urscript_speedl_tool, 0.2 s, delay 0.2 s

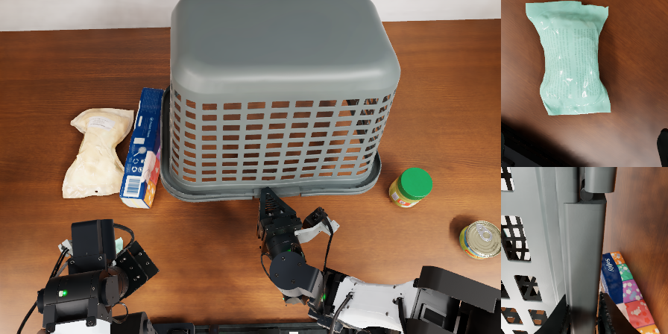R 23 750 231, -29 15 95, -8 98 -18, 18. L -247 793 86, -13 97 19, 78 -2 63, 95. Camera 895, -1 93 36, 100 1 0

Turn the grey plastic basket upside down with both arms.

speedl(in_tool([-0.011, 0.096, 0.012, -0.36, -0.03, -0.25]), a=5) # right
rq_move(255) # right
speedl(in_tool([0.000, 0.000, 0.000, 0.00, 0.00, 0.00]), a=5) # left
rq_move(7) # left
